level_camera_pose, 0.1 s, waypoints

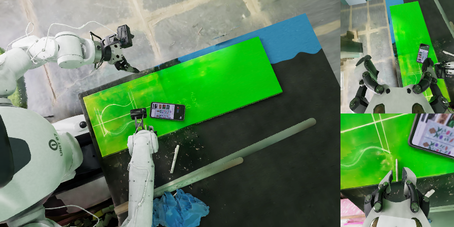R -102 1136 76, -4 96 26, 99 0 16, 24. L -124 889 351, 80 58 17, 21 0 -98, 120. Camera 1162, 1 99 14, 100 -1 0
R475784269496596526599500516024 L469722338580558517521500402120

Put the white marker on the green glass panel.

R474785269496596526599500515024
